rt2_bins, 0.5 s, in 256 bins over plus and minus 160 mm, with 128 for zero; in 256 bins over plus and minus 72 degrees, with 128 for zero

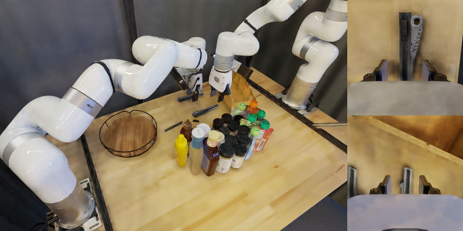R 181 -169 65, 0 1 -100, -100 -8 0, 43. L 295 -103 16, 1 1 -100, 99 -13 0, 55. Camera -389 396 690, 62 -35 -70, -49 -87 0

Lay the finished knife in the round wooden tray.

0 128 128 128 128 128 128 128 129 127 128 128 128 128 94
